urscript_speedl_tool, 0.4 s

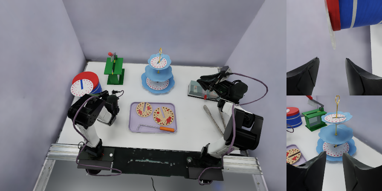R 334 647 561, -75 -12 65, 66 0 75, 31. L -318 785 516, -75 6 66, -5 99 -15, 50. Camera 921, 1 83 56, 100 -1 0

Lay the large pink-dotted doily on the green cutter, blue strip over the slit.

speedl(in_tool([0.000, 0.000, 0.000, 0.00, 0.00, 0.00]), a=5) # right
rq_move(168) # right
speedl(in_tool([-0.002, 0.016, 0.020, -0.03, -0.02, 0.03]), a=5) # left
rq_move(118) # left
